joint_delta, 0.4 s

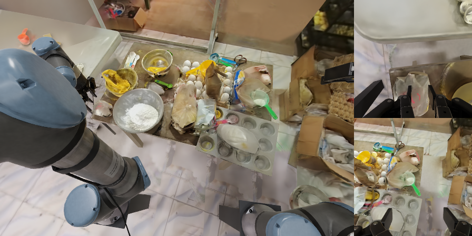R joints -73 -54 -112 -77 82 16, 375 -368 410, 47 -1 -88, -1 -100 0, 87. L joints -50 -98 -118 -55 90 -35, 449 511 90, -1 0 -100, 97 -25 -1, 32. Camera 58 0 756, 44 9 -89, 13 -99 -4

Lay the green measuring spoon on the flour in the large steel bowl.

L502529526448497502499
